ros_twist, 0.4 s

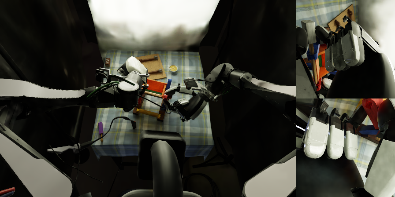R 366 -39 116, 50 77 -40, 79 -21 58, 19, tips 45 94 66, 46 49 71, 24 75 6, 38 73 -9, 50 73 -26. L 401 123 132, -1 4 -100, 97 -26 -2, 14, tips 39 -92 70, 39 -51 72, 23 -73 11, 38 -73 -4, 48 -73 -18. Camera -12 25 755, 50 1 -86, 3 -100 1

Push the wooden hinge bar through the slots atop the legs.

right_twist: {linear: {x: 0.000, y: 0.000, z: 0.000}, angular: {x: 0.00, y: 0.00, z: 0.00}}
right_gripper: {position: 0.000}
right_thumb: {thumb_x: 0.000, thumb_y: 0.000, thumb_z: 0.000}
right_index: {index_x: 0.000, index_y: 0.000, index_z: 0.000}
right_middle: {middle_x: 0.000, middle_y: 0.000, middle_z: 0.000}
right_ring: {ring_x: 0.000, ring_y: 0.000, ring_z: 0.000}
right_little: {little_x: 0.000, little_y: 0.000, little_z: 0.000}
left_twist: {linear: {x: -0.005, y: -0.018, z: 0.000}, angular: {x: 0.00, y: 0.00, z: 0.00}}
left_gripper: {position: 0.000}
left_thumb: {thumb_x: 0.000, thumb_y: 0.000, thumb_z: 0.000}
left_index: {index_x: 0.000, index_y: 0.000, index_z: 0.000}
left_middle: {middle_x: 0.000, middle_y: 0.000, middle_z: 0.000}
left_ring: {ring_x: 0.000, ring_y: 0.000, ring_z: 0.000}
left_little: {little_x: 0.000, little_y: 0.000, little_z: 0.000}
